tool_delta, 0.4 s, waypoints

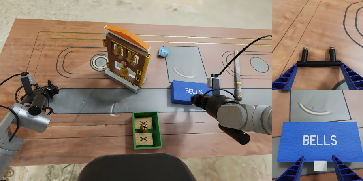R 356 626 281, 3 77 64, 100 0 -4, 58. L -404 708 332, -30 61 74, 92 0 38, 88. Camera 723, 8 90 43, 100 -9 0

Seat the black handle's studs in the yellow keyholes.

R502456489512507491499 L521531467486495494460
